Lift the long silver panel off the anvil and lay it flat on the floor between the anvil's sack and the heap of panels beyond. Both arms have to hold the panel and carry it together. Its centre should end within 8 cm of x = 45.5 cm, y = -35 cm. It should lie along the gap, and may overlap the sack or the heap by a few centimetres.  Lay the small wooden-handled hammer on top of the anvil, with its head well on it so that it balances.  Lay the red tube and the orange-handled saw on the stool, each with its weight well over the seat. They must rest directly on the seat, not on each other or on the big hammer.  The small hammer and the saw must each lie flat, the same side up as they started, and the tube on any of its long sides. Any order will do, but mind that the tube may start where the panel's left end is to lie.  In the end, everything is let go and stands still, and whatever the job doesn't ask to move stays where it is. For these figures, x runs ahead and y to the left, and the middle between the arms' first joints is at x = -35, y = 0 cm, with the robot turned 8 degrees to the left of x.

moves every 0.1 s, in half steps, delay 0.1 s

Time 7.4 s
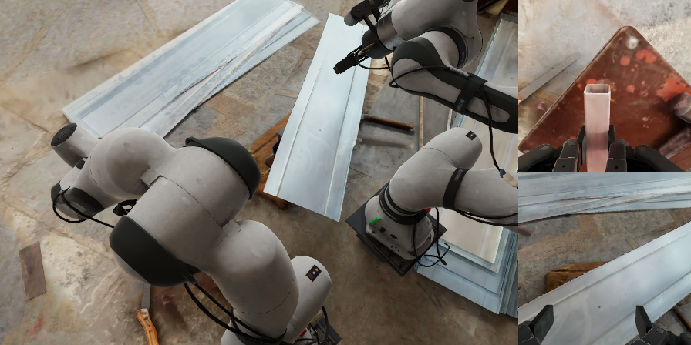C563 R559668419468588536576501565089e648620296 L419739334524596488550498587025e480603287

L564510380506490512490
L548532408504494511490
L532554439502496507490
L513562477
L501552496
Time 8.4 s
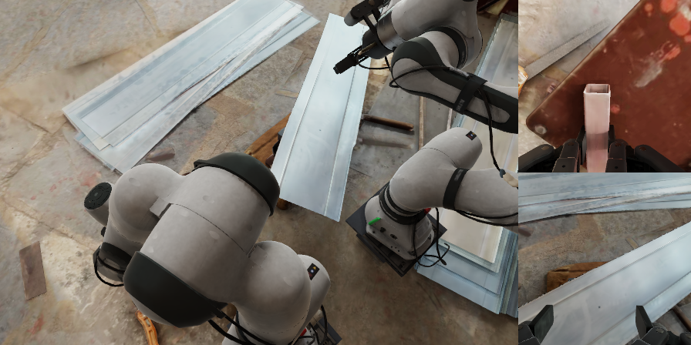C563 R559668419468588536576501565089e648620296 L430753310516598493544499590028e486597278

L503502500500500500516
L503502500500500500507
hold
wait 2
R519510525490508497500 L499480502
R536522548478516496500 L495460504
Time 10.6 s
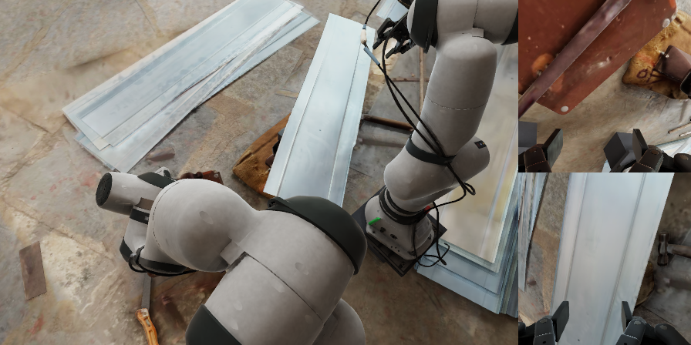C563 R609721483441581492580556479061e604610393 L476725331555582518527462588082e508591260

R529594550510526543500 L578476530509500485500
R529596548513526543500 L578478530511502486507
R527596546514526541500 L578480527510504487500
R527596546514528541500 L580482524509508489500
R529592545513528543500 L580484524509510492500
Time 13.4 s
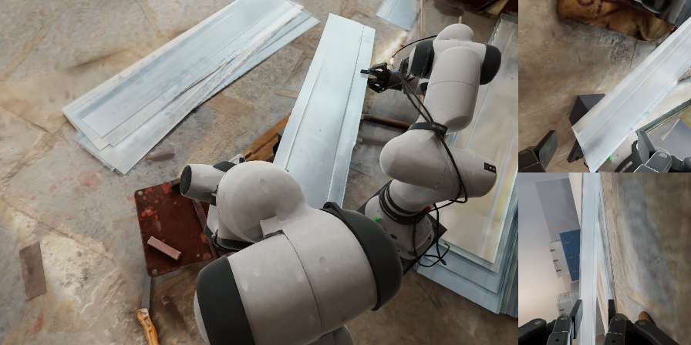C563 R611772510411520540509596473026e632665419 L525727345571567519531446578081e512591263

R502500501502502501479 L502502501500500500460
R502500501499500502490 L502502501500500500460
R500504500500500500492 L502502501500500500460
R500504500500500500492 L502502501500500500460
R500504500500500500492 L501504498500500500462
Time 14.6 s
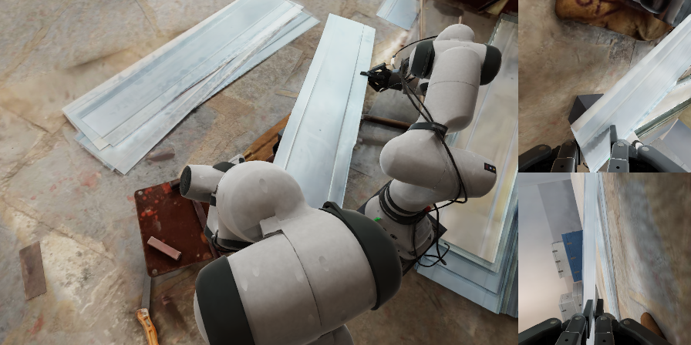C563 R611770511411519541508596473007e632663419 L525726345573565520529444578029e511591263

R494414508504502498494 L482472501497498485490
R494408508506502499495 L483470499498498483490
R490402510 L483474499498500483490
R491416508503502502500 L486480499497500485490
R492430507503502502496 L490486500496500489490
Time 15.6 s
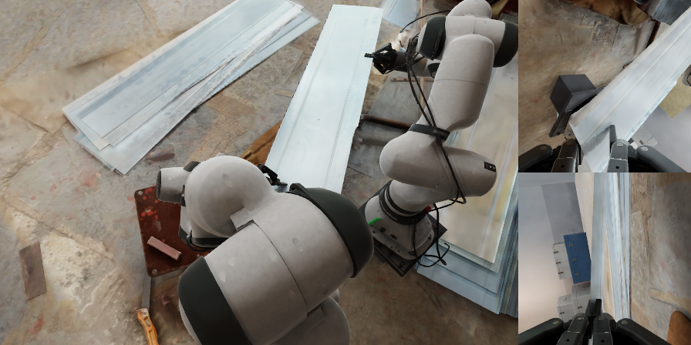C563 R609748513412521543512596476004e629644415 L520717346583551521517441579028e507592267

R496478505504500505496 L504502498
R498478503504500505496 L504502498
R498478503504500505496 L504502498
R498478503504500505496 L504502498
R496478505504500505496 L502502497
R495478504504500505496 L502504497
R496484502
R497486500
R497486500
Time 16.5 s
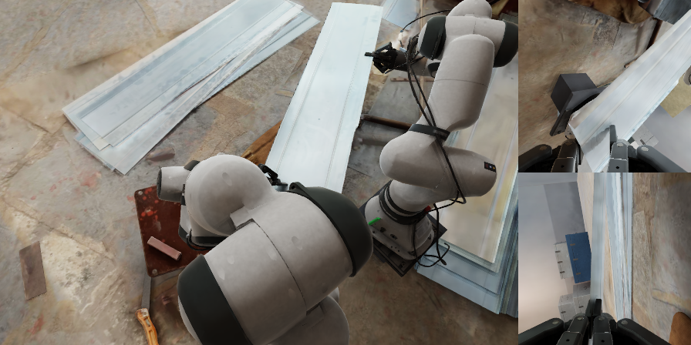C563 R609747513412520543511597477004e629644415 L521718346584551520517441579028e507592267

R497486500
R497488500
R497494500
R498496499
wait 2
R492472507500502500496 L487492510501490506490
R486448512 L473484519501482511490
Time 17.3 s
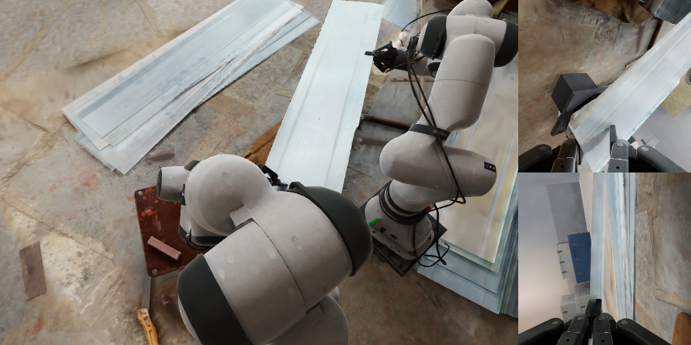C563 R608745514412519543509597478005e627642414 L520718346583552520517442580029e506592268

R471448521497506490496 L436484544500480513490
R462470524493508482496 L411490560500484510490
R458490525492510481496 L391502575500488510490
R458488525492508484496 L399502576500488510490
R462486524493508487496 L408500573499488512490
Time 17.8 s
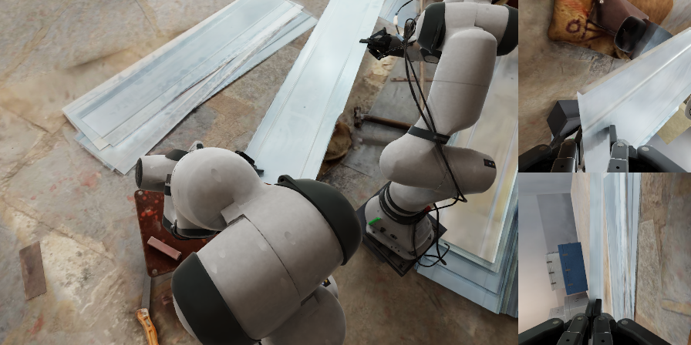C563 R600735522418530549519594473005e619631411 L498717360573561530513444582028e503593272

R460486522492508484496 L407502575499488512490
R455484523492508484496 L406508576499488512490
R452484523492506484496 L407510578499488512490
R452484523494506485496 L413508577499488512490
R452484523494506485496 L413508580499490512490
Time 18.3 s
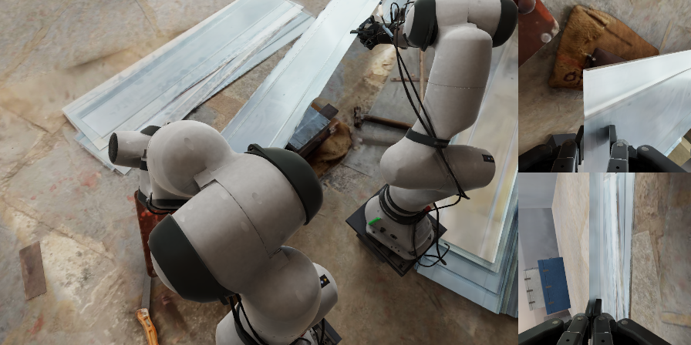C563 R590731529427544553530589466005e609625408 L474720377561571535512448584028e494597284

R449484524492506484496 L413510580499490512490
R446482524492508484496 L413510580499490512490
R445486523492506484496 L415512578499490512490
R446486524492506484496 L417514578499492512490
R446490524492506484496 L419522579499492512490
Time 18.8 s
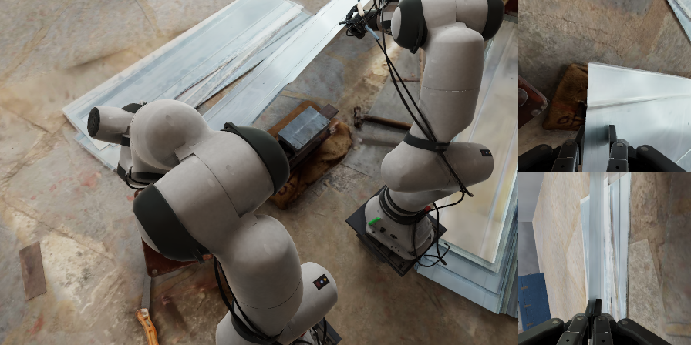C563 R581728536438556555538583459005e601623406 L452724394550578538511451586028e486604296

R442492526492506484496 L419528579499492512490
R440498525494506485496 L424538575499492512490
R442502526494506485496 L428544574499492512490
R443508525494504485496 L436554570500492513490
R443514525495504484496 L440562565500492513490
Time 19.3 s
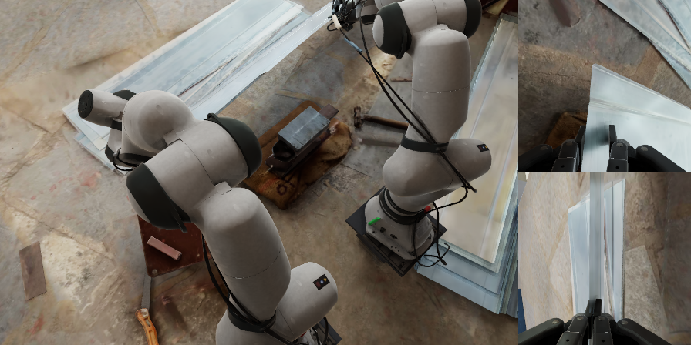C563 R570727543451567556545574451005e591626407 L429735411536584540510454588027e476619310

R445528519495504486496 L451574553500498503490
R449538514497504488496 L461582548499504492490
R457552507500502490496 L476592535501506486490
R460556507502500491496 L485594526503504487490
R465560503502498491496 L497596518503502490490
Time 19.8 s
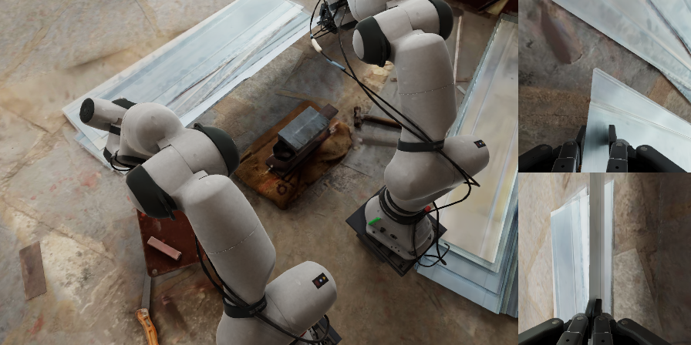C563 R561738546461574555552567447005e582635410 L417759420535585539508456589027e466642320

R466560504503498492496 L497594518503502490490
R466558502502498494496 L497586518505502491490
R467554500504500495496 L498576516505502491490
R475538503 L503546515505502494490
R478528503 L507524513504502495490
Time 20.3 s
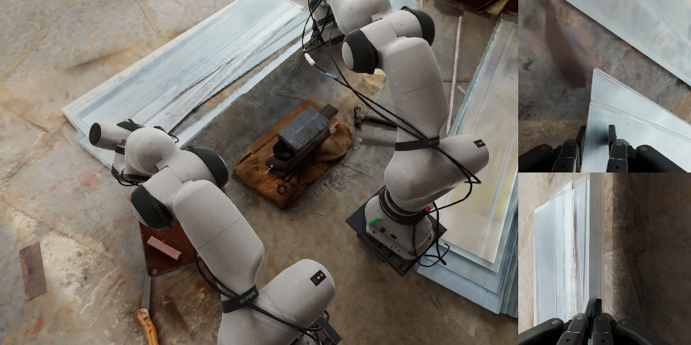C563 R558755546466576555555564446005e579645414 L414785421540583539506455589027e459666323

R482516504 L511506511
R483514502 L511504511
R482506501 L510494507502504497514
R482500501 L506484505
R489506491508498503496 L505474504502504497530
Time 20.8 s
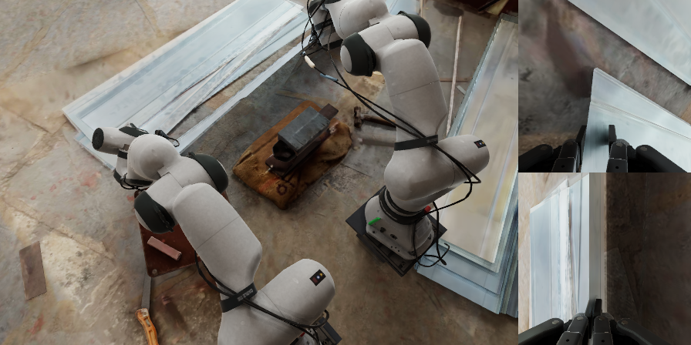C563 R557759546466576555555564446005e579649416 L414790421541582539506455589030e459672323

R504516485514498508496 L496476499503500500523
R500500500500500500496 L500500500500500500514
R500500500500500500496 L500500500
R489496501 L498516493
R494506495 L488504496
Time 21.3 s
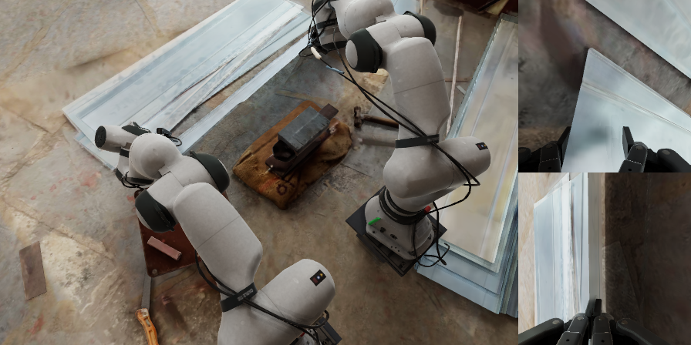C563 R556761544461573557552568448004e582648416 L416791421542583538505456590057e459672323

R506504502 L494486501
R504498505 L497490500
R499496504 L497492498
R499496504 L496492499
R499496504 L496492499
R499496504 L484470488502500501512
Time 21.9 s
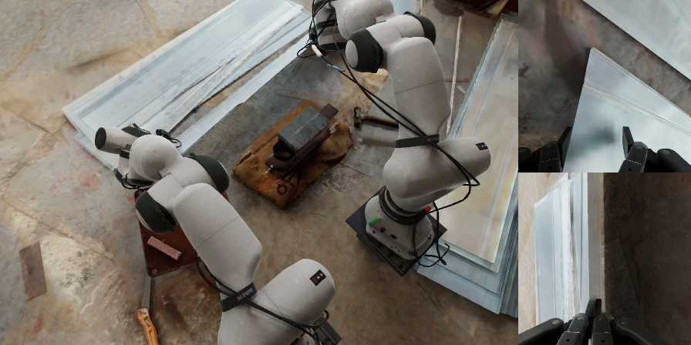C563 R556762543461573557552568448004e582648416 L416792421541583538505456590057e459672323

R499496504 L474448478503500500512
R502496504 L468426470503502500514
R508498506 L468428466
R517508498509500502496 L475440473
R526516490514500505496 L481446478
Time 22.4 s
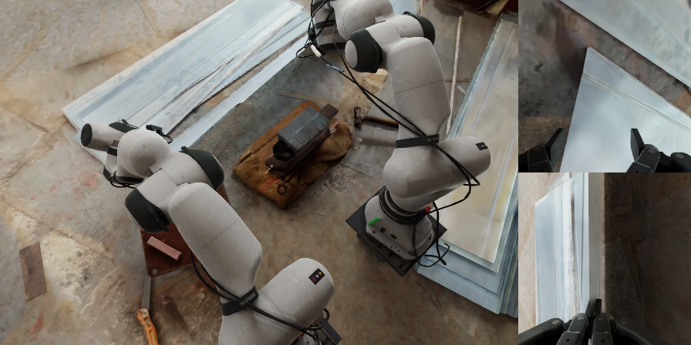C563 R555762543461572558552569450004e584648417 L411777417542582539505455589073e457662321

R537530478521500511496 L488468483
R541532473525500514496 L491486485
R540544470522502514496 L493500490
R544554469514502511496 L492498494
R539562472504500501496 L489494494
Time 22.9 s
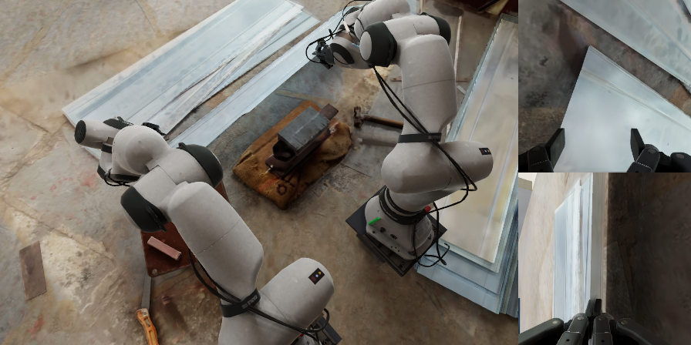C563 R562771537453557568543582461004e592648419 L410774416542582538505455589073e457658320

R536566472498500493496 L489494494
R532574474493500490496 L492496494
R535584474491500488494 L494496495
R530586478491500488493 L494496495
R525580484493500490490 L496496495
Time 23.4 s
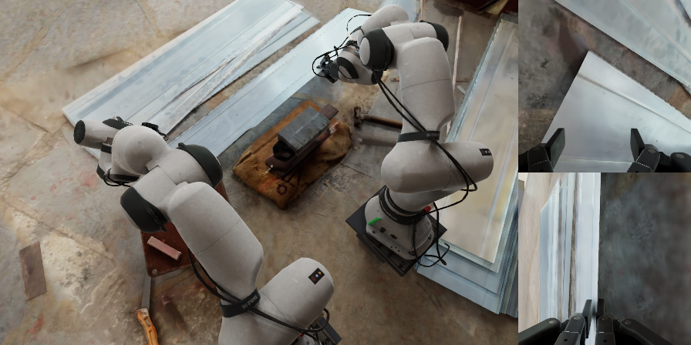C563 R569787531454559567544580459011e594655421 L410774416542582539506455589073e457658320

R519562489496500489488 L496498495
R515554491495500491487 L496498495
R508524496496500492521 L496496495
R503504502498500493520 L496496495
R503498500498500496520 L496496495
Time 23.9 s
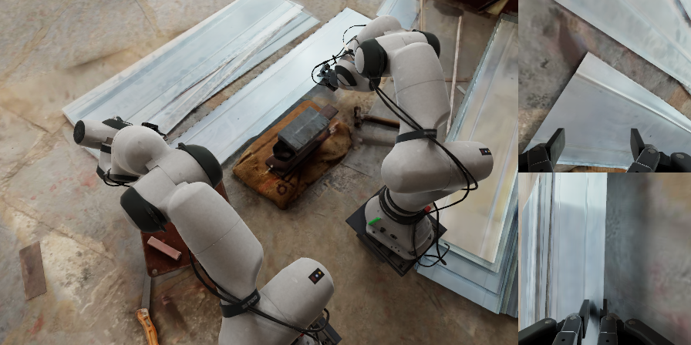C563 R571796529457562565547577457018e593663422 L410774416542582539506455589073e457658319

R504504498498500496515 L496498495
R508508496498498496505 L496498495
R507508498 L497498498
R507506498 L498498499
R507506498
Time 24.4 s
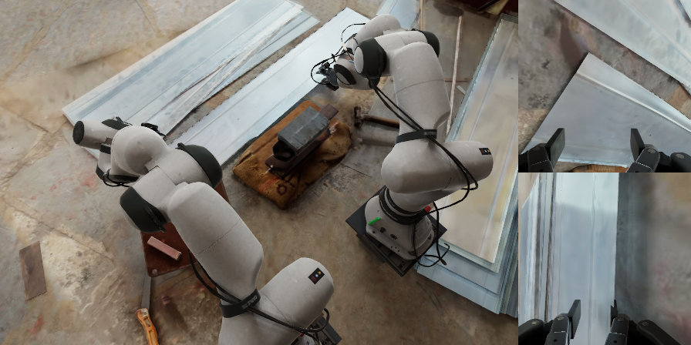C563 R571796530457563565548577457036e592662422 L409774415542582539506455589073e457658319

R507506498
R507506498
R507506498
R503504500
hold
hold
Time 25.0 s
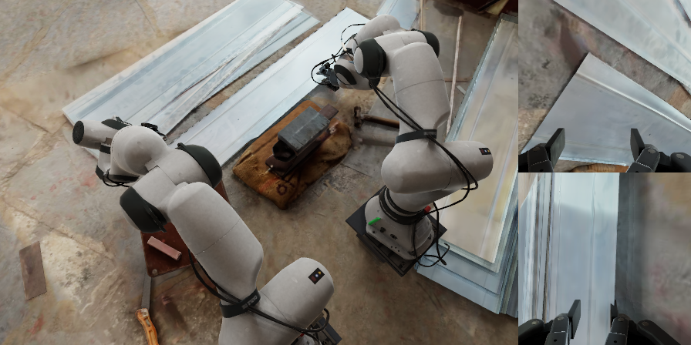C563 R571796529458564564549576457036e593661422 L409774415542582539506455589073e457656319

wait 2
R519502482 L498466499
R537500465 L496434495
R554472446 L491394483497496500500
R558446441 L486386469496494499500
R570432428491504508506 L468418433487482497500
R582442417482506514506 L449456403479470494500
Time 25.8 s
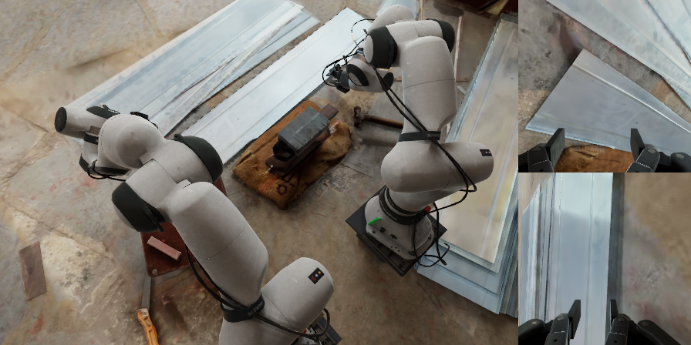C563 R583789520458564564548576456037e598650420 L406752411540583539502457590073e459643315

R595472409471506521513 L439498385478464493500
R601490411466506524508 L441512389478462493500
R595504409460508525514 L443520391476462492500
R593502412460512525508 L440520391475464493500
R579500417459514524510 L440518391478464493500
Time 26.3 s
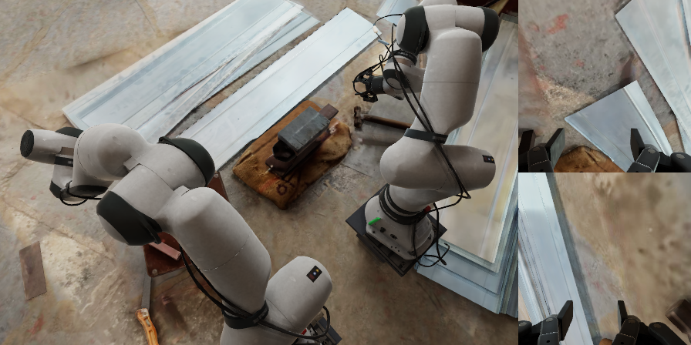C563 R609783499450571549528567432056e612636415 L390751383534588534468477592073e457634308

R570504422457516523505 L440516391478462493500
R555510431457520517506 L444518389476462492500
R548510438458522515500 L447520386475462493500
R535510444459524514500 L453524388475460493500
R531512446457526513500 L460528388476460495500
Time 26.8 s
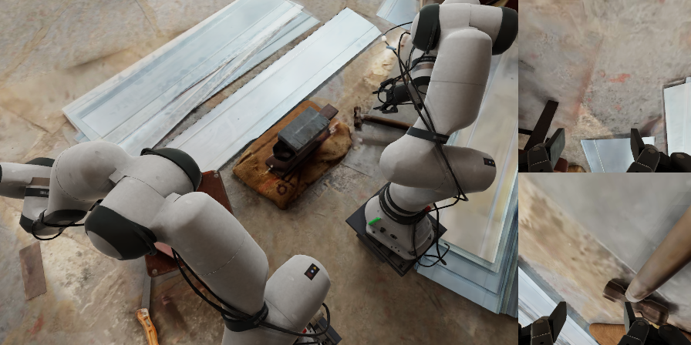C563 R625785482445578531502539408066e619634413 L374756353529592526435499576073e453634302

R526514450459526511500 L473528388475460496500
R523516450459524511500 L480528389474458498500
R522512461465520509500 L494530392476458499500
R519510469474516508500 L505530395477458500500
R505506484488508503500 L519532396476458502500
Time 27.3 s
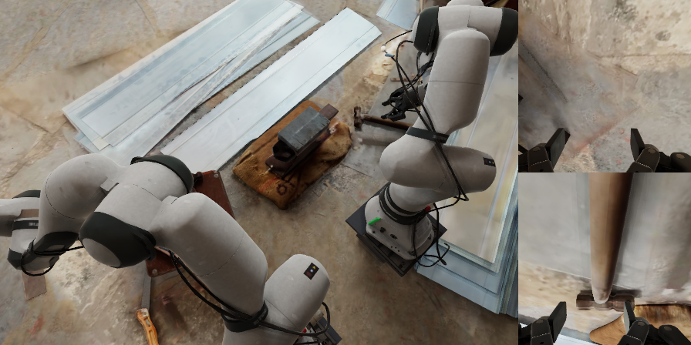C563 R633787471444581517478505403066e620635413 L368763323524596516411515544073e452633300

R499504492 L528532398476458502500
R496504495 L544534403476458505500
R498504496 L553536405478458506500
R499504494 L572538406478458509500
R499504494 L579540410477458510500
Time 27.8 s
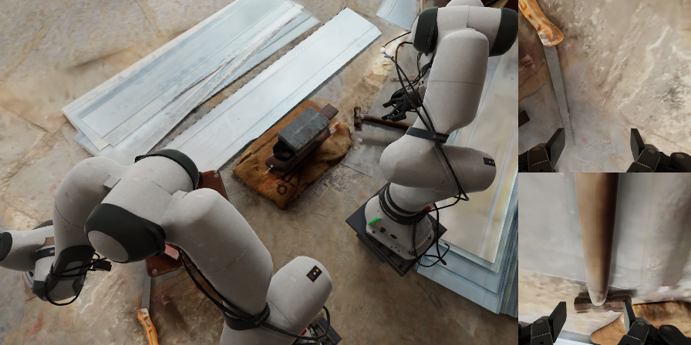C563 R633787470443581515476502403066e620636413 L378772297518598505402518502073e456629301

R499502494 L585538412475458509500
R499502494 L585538412477460507500
R498502496 L583538412478460509500
L581538411477458510500
L568534428481468508500
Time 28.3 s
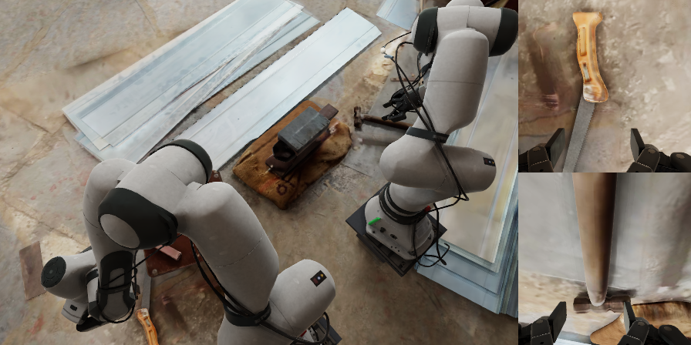C563 R633788470443581515476501403066e620636413 L402783270512599489410506457073e461627305

L550526448485476506500
L520512477493488502500
L506504492
L496500505
hold
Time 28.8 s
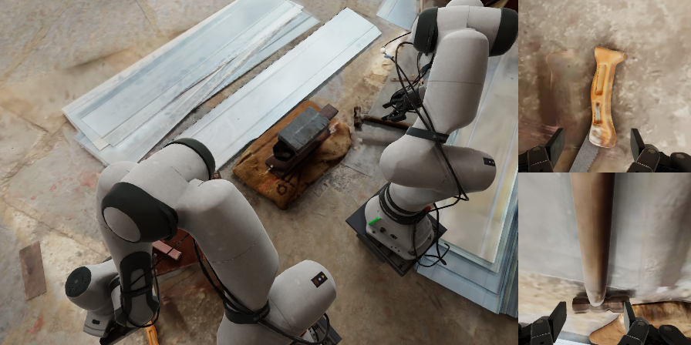C563 R633788469443581515476501403066e620636414 L408786264511598484415501448073e461629307

hold
hold
hold
R481522508499502502500 L505528494
R461546515499504504500 L509556485497502500500
R453560519 L507572480
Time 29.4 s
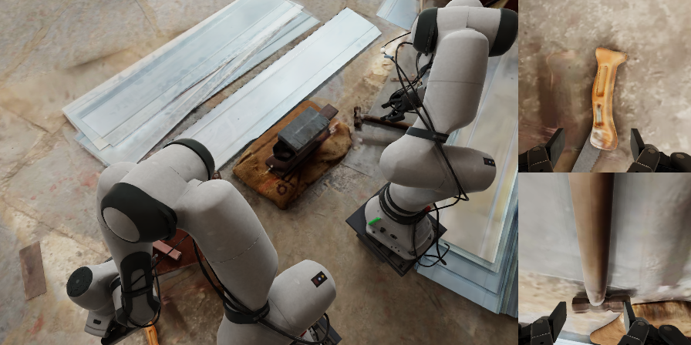C563 R630790470442580515475501403066e620637414 L410789263512598483415501448073e460630307

R460556520499504502500 L503564487499502502500
R475532516 L498540496
R483524509 L500528497
R489518504 L500522497
R491516505 L498520499
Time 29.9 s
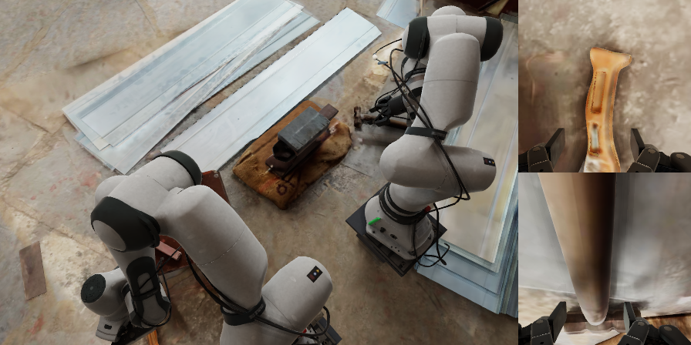C563 R622800473442580516473500404066e619645418 L411801260511598482414500449073e452640306

R495510504501500498460 L498512499500500500460
R498506503501500498460 L497506500500500500460
R499502502500500500460 L497502500500500500460
R500500500500500500460 L500502500500500500460
R500500500500500500460 L500502500500500500460
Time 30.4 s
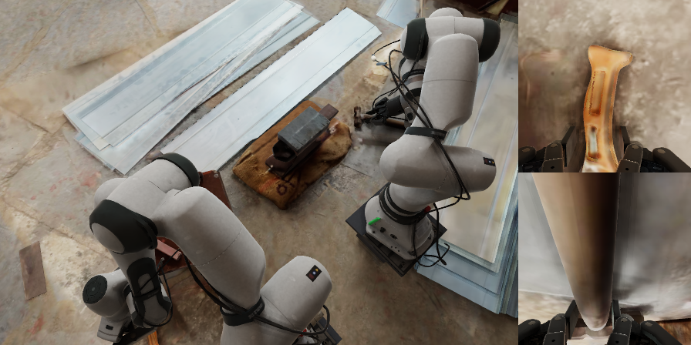C563 R621802473442580517473501404037e619647418 L411803260511598482414500449046e451642306

R500500500500500500467 L502502501500500500460
R500500500500500500467 L500502500500500500460
R500500500500500500467 L500502500500500500460
R500478500 L497480500
R500456500 L496458502
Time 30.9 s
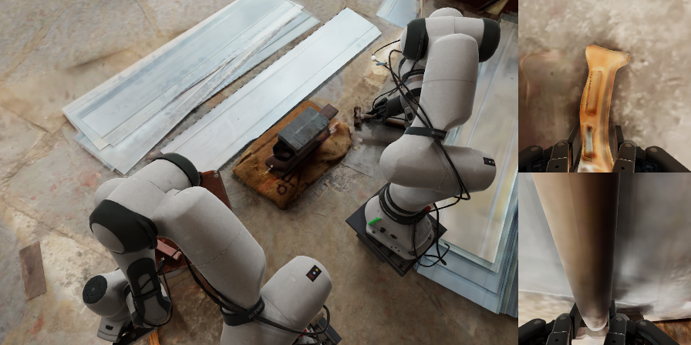C563 R621802473442580517473501404033e618645418 L411803260511598481414500449041e452641306

R500422500 L492424504
R497404500 L494408505
R497418498 L494420501
R498438496 L497440500
R498472496 L498474499
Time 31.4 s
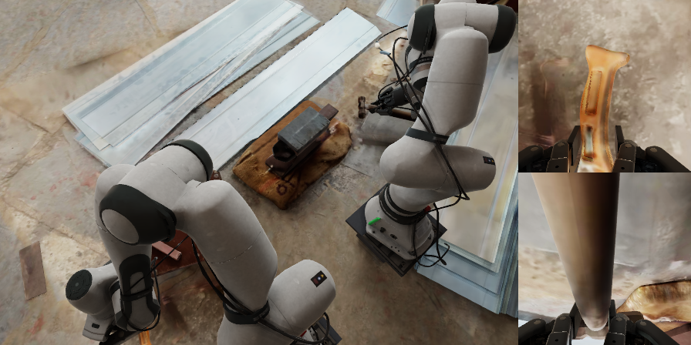C563 R621785474443580517473501404033e617633413 L408786260511598482414500449041e460629307

R498488499 L502492501
R497496500
R499496502
R499494502
R499494502
R499494502
R499494502
R499494502
R499494502
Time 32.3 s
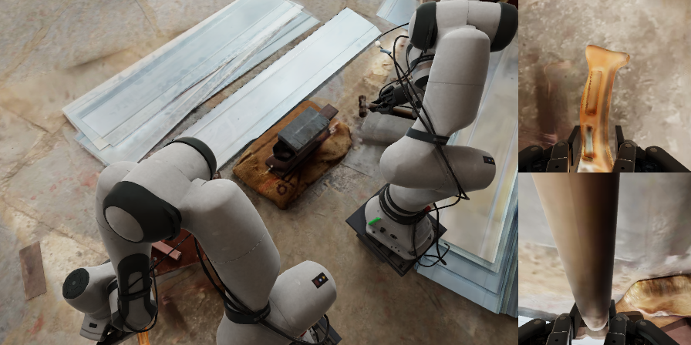C563 R621783473442580517473501404033e616631411 L409783260511598481414500449040e462627307

hold
hold
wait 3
R484476495502492501490 L487468497495502504490
R467450490502486504490 L475438496488504506490
R444414485504480505490 L463394499481506508490
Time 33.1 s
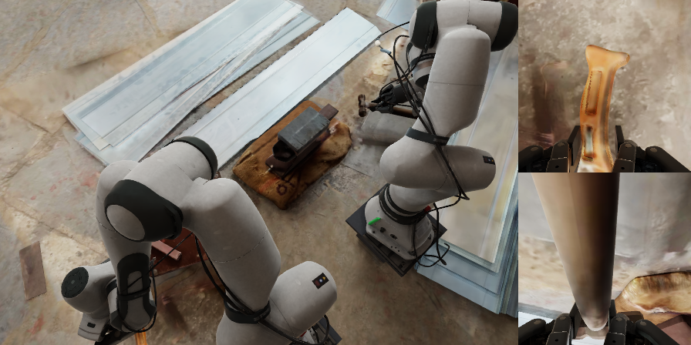C563 R618778473440579514478501402033e615627408 L405778259508597477413495450040e467625308

R437402480506478505490 L464376500480508507490
R431398475506476505490 L461366498477506507490
R433400476506476505490 L466368502477504507490
R431406472505474506490 L486380535482498507490
R428410470504472505490 L506392568488492506490
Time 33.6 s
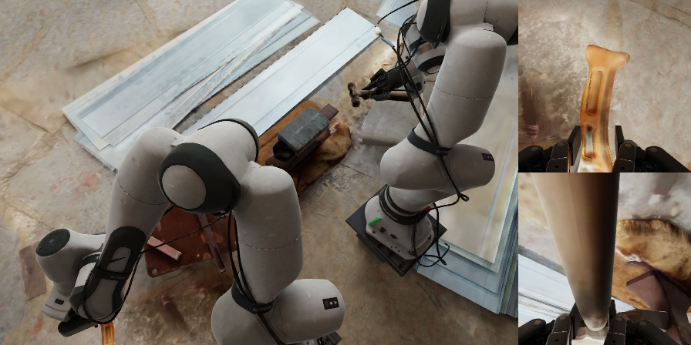C563 R600752467434575504501507400033e610611395 L394746262498592461412480457040e488617315

R420422459503468502490 L536428598497484500490
R413430456503466500490 L550454609503480500490
R407448444498466499490 L562484613510478497490
R406462438498464496490 L563494614514478498490
R408480432496464495490 L569506614517476498490
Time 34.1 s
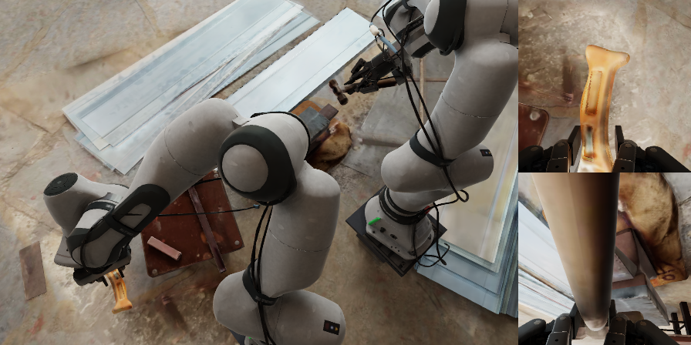C563 R577736454435575483533507406033e604601381 L407736292505594465421482441040e507614317

R405490430498464493490 L567510612517476498490
R408500426496464492490 L570512612516476495490
R409506428496464492490 L569512614516476495490
R410510431496464492490 L566512614517478498490
R411512432496466492490 L566514614517478498490
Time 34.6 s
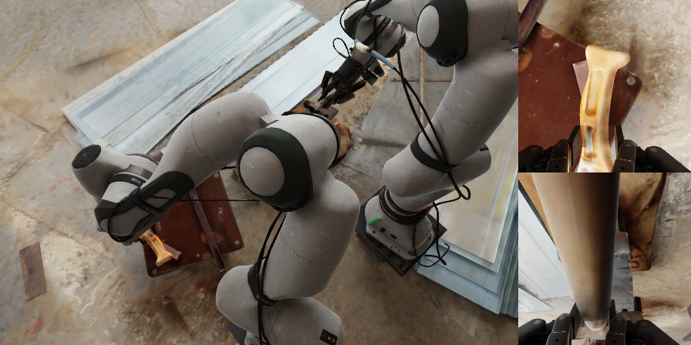C563 R554735435448577462561501420033e598599377 L422739319512597481434493425040e515612315

R440536456498476493490 L554538584512482497490e527522521
R466560482500488497490 L533558556508488499490e514538541
R495562504 L511564519503494500490
R496542505 L503550510
R492514507 L496524499
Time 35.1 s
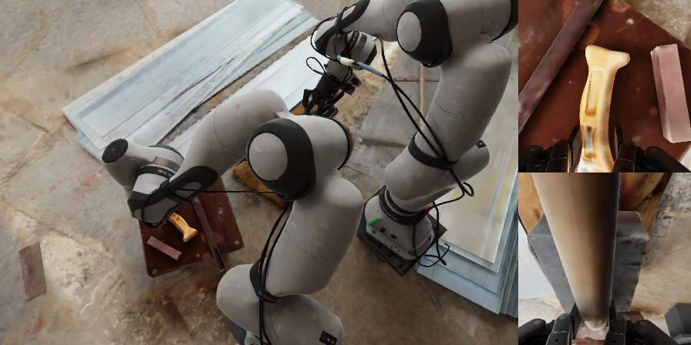C563 R544746426458578453572497431033e591603381 L432751335514598490443500418040e520617319

R494508505 L497514498e504522518
R495508504500500500524 L502506501500500500524e517522518
R496506505500500500524 L502504501497500500524
R495502504502500501524 L502498501498500499524
R499504502502500501515 L501498498501500498517
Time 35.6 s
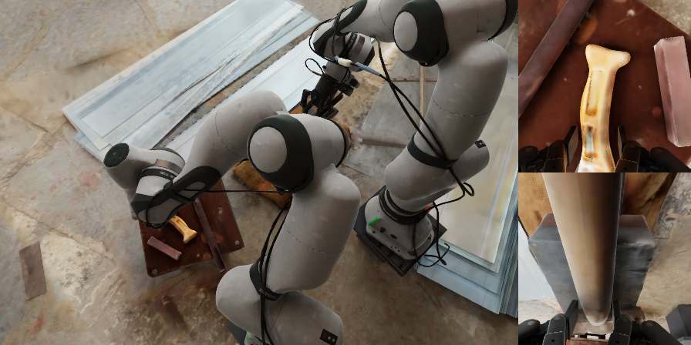C563 R543748427458578453572497431051e590604383 L432754335515598490443500418056e520621323

R500504500502500501505 L502498497500500500508
R498504503 L502498497
R498504503 L503498500
R499504502 L504498498
R499506502 L504498498
